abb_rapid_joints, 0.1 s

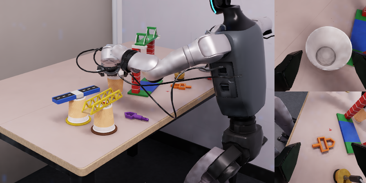R joints -11 -85 23 3 43 -42 63, 202 -168 110, 9 85 -52, 92 12 37, 81. L joints -67 43 -28 36 -17 35 -58, 409 105 78, 42 -64 -64, -83 -55 1, 78. Camera -489 1169 564, 55 -75 -37, -80 -60 1
T_ROB_R: MoveAbsJ [-11.1,-84.7,22.8,3.3,42.6,-41.9,62.9], vmax, fine, tool0;
T_ROB_R: g_MoveTo 80.7;
T_ROB_L: MoveAbsJ [-66.9,42.9,-28.1,36.0,-17.3,34.6,-58.2], vmax, fine, tool0;
T_ROB_L: g_MoveTo 77.6;

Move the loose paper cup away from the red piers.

T_ROB_R: g_MoveTo 81.4;
T_ROB_L: MoveAbsJ [-67.0,42.7,-28.2,35.7,-17.2,34.5,-58.1], vmax, fine, tool0;
T_ROB_L: g_MoveTo 78.3;
